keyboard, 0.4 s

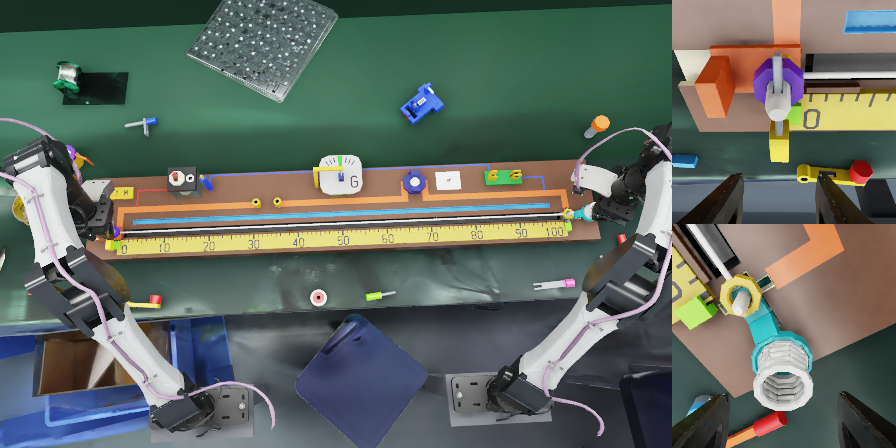R 571 994 319, 2 100 -1, 46 0 89, 52. L -496 982 252, 2 96 -28, 100 -1 3, 33. Camera 1084, 0 96 27, 100 0 0

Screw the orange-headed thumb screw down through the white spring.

R> d1 f1 s1 L> x1
